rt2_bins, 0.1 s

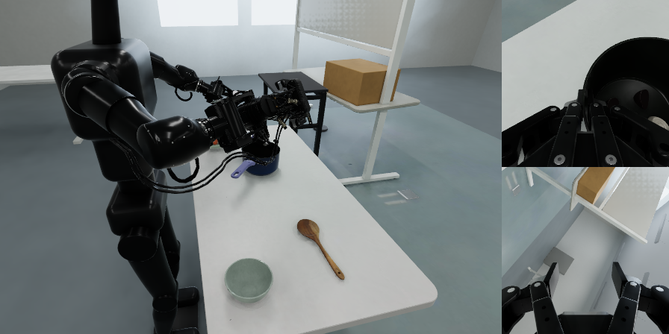R 543 -103 383, 71 69 -17, -26 47 84, 67. L 533 214 75, 55 -44 -71, -63 -78 0, 8. Camera 223 -918 657, 17 84 -51, 98 -19 0

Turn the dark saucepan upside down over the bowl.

0 128 128 128 128 128 128 62 128 128 131 128 127 128 255
